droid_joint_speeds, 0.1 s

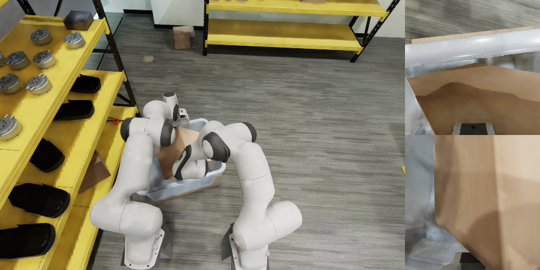R joints 24 52 16 -126 23 192 31, 415 81 322, 13 24 -96, 40 -90 -17, 0. L joints -7 62 2 -80 -10 132 34, 665 188 349, -18 -7 -98, 23 -97 3, 0. Camera -164 -13 1559, 55 1 -84, 5 -100 2

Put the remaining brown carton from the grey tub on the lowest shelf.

[-0.01, 0.00, 0.01, -0.06, 0.00, 0.06, -0.01, 0.99, 0.00, 0.04, 0.01, 0.08, 0.01, -0.02, -0.01, 1.00]
